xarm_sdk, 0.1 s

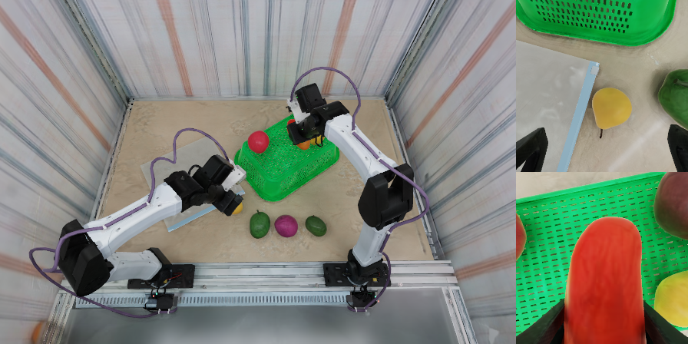R 414 -130 185, 43 18 -89, 40 -92 1, 45. L 220 93 141, 37 -30 -88, -68 -73 -3, 85. Camera -165 3 956, 49 0 -87, -1 -100 0
right.set_servo_cartesian([414.3, -130.3, 185.1, 179.5, -27.7, 23.9])
right.set_gripper_position(399)
left.set_servo_cartesian([220.4, 92.9, 141.3, -177.8, -28.2, -43.8])
left.set_gripper_position(750)

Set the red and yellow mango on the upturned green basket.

right.set_servo_cartesian([419.6, -123.8, 166.2, 179.0, -27.6, 25.8])
right.set_gripper_position(352)
left.set_servo_cartesian([218.7, 90.6, 133.2, -179.8, -28.5, -44.3])
left.set_gripper_position(763)
